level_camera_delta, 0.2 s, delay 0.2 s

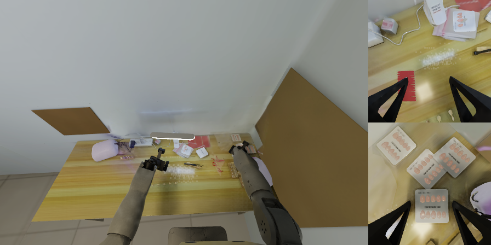R 398 959 466, 30 87 38, 75 3 -66, 89. L -194 897 380, 16 86 48, 93 2 -36, 88. Base. Camera 978, -3 77 64, 100 4 0

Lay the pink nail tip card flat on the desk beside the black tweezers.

R498506495500501500500 L500500500500500500501 B500500500
